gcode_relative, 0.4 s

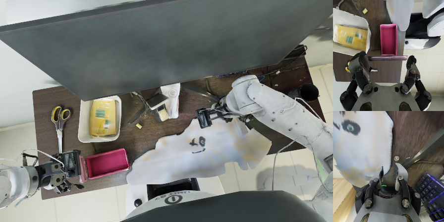R 331 -239 64, -1 14 -99, 100 9 0, 27. L 225 292 170, 2 -53 -85, -100 -4 0, 100. Camera 218 -3 902, 19 -4 -98, -20 -98 0

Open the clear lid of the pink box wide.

T2 G91 G1 X0.0 Y16.3 Z1.7 A-6.6 B-0.3 C0.1 S89.6
